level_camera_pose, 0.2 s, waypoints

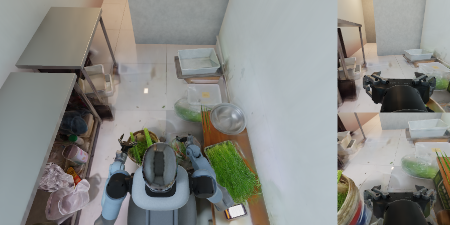R 146 1400 591, -17 68 72, 98 8 17, 104. L -276 1261 532, 15 27 95, 99 0 -16, 104. Camera 1841, 2 86 50, 100 -2 0
R537850398483568572598508517104 L431815383515527595599500484104

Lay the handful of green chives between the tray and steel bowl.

R522849403479581555597509523104 L424815381515527595599501484104
